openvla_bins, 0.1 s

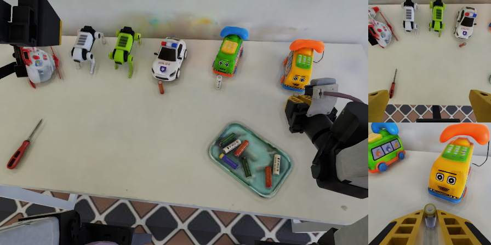R 288 -58 582, -11 -67 74, 99 -13 2, 12. L -243 -128 334, 9 0 100, 99 5 -9, 94. Camera 545, -4 -45 -89

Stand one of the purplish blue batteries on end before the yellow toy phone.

128 128 128 128 128 128 78 128 128 128 128 128 128 255
